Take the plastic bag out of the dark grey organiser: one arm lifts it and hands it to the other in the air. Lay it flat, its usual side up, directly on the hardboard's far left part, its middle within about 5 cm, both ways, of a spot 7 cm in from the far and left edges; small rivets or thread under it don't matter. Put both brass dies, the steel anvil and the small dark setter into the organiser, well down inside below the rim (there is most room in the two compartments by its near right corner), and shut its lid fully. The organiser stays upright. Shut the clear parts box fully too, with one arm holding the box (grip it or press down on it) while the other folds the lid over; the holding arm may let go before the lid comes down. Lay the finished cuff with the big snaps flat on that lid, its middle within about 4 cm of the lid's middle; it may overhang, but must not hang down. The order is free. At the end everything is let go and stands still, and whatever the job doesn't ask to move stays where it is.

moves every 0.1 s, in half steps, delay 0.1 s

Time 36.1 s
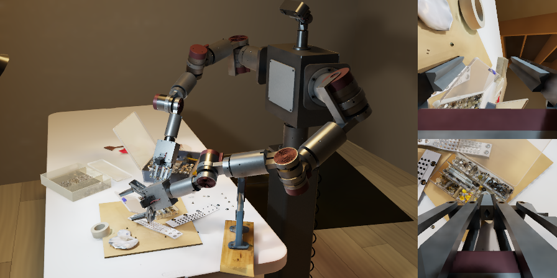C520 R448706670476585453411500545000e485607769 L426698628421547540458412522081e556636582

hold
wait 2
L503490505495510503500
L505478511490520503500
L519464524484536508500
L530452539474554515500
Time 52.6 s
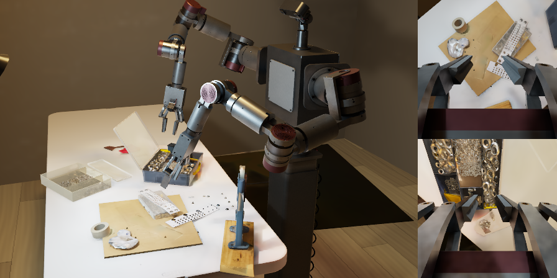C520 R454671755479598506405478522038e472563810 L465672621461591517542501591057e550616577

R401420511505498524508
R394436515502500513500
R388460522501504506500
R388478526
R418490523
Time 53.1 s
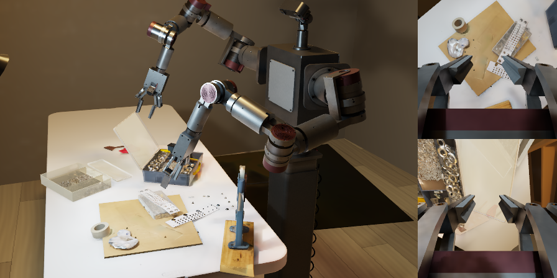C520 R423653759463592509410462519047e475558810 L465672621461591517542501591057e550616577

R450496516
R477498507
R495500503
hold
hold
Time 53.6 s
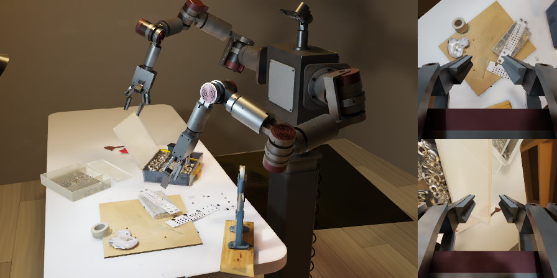C520 R417652761463592509410462521047e473560811 L465672621461591517542501591057e550616577

R497514499
R496528500
R493544504
R493556504
R535524494
R576486482
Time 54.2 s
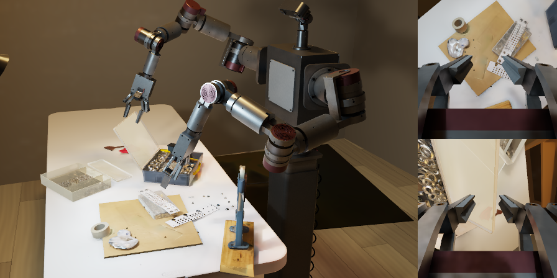C520 R417661762463592509410462521047e472563811 L465672621461591517542501591057e550616577

R590466475500498500494
R597464474500498500494
R598474473498498501492
R603484474501496502495
R601504474502496504500e540464460
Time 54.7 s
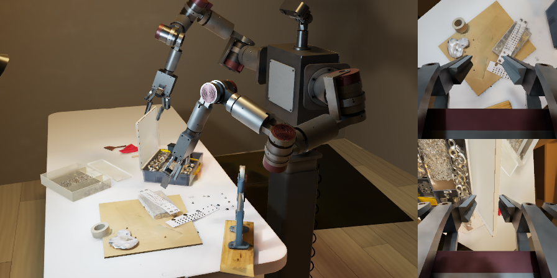C520 R441656756464593509410462522040e478555807 L465672621461591517542501591057e550616577

R600518473501498506500e545470446
R595534475504498512500
R592546479506496517500
R586562480508494521500
R580572481510494524500
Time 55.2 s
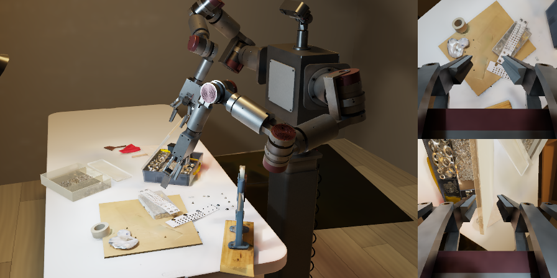C520 R469665749453587511416451523039e490555787 L465672621461591517542501591057e550616577

R570580483510494529500
R562584485511494530500
R551582490511494526500e478694410
R548586494509496518500
R540578500506500508500
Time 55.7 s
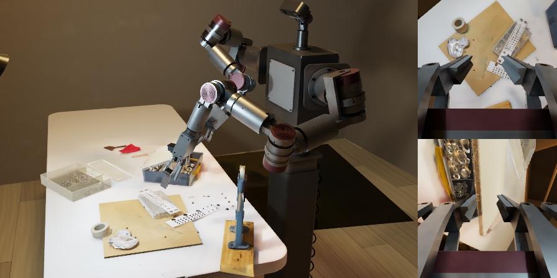C520 R480682745432572515430431517039e499578762 L465672621461591517542501591057e550616577

R536568505
R534522501
R535480498500500496500
R521444496495500480500
R507422496493500468500
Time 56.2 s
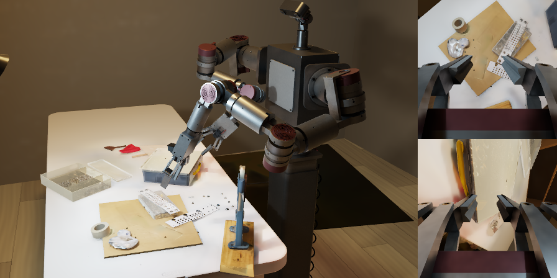C520 R489688745434573516428432516039e496605761 L465672621461591517542501591057e550616577

R491434500493502477500
R491456500495502485500
R496480500496502493500
R496494500e496484506
Re500488500
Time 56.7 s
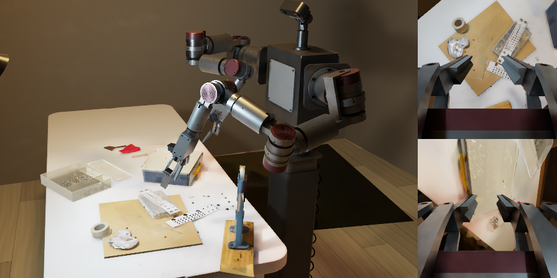C520 R489676744447584513419445519039e485593769 L465672621461591517542501591057e550616577

hold
hold
hold
hold
hold
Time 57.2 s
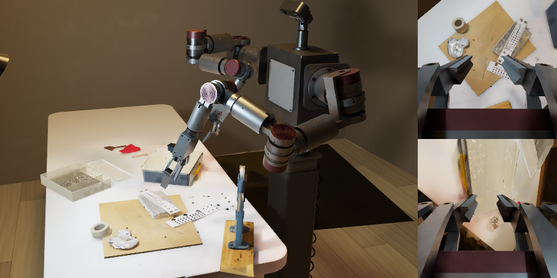C520 R489676744446584513419445519039e485592769 L465672621461591517542501591057e550616577

hold
hold
hold
hold
hold
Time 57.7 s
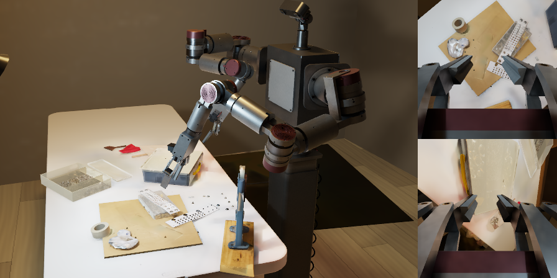C520 R489676744446584513419445519039e485592769 L465672621461591517542501591057e550616577

hold
hold
hold
hold
hold
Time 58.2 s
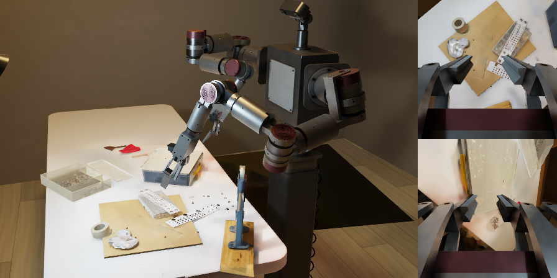C520 R489676744447584513419445519039e485592769 L465672621461591517542501591057e550616577

done
